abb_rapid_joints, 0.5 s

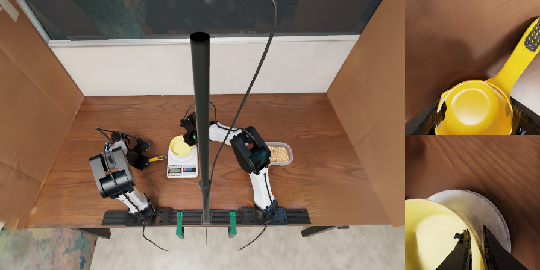R joints 38 117 81 -20 -15 1, 375 96 67, 26 52 -82, 65 -72 -25, 10. L joints 25 91 45 -36 18 53, 268 320 28, 25 -22 -94, -51 -86 6, 63. Camera -193 4 959, 56 1 -83, 0 -100 -1
T_ROB_R: MoveAbsJ [37.9,117.5,81.0,-20.1,-14.9,1.3], vmax, fine, tool0;
T_ROB_R: g_MoveTo 9.7;
T_ROB_L: MoveAbsJ [24.5,90.6,44.8,-35.9,18.3,53.1], vmax, fine, tool0;
T_ROB_L: g_MoveTo 62.8;

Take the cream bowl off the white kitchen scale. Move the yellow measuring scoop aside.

T_ROB_R: MoveAbsJ [37.8,114.3,85.3,-26.0,-15.1,1.2], vmax, fine, tool0;
T_ROB_R: g_MoveTo 0.0;
T_ROB_L: MoveAbsJ [24.6,85.3,52.2,-44.9,18.3,53.6], vmax, fine, tool0;
T_ROB_L: g_MoveTo 56.2;
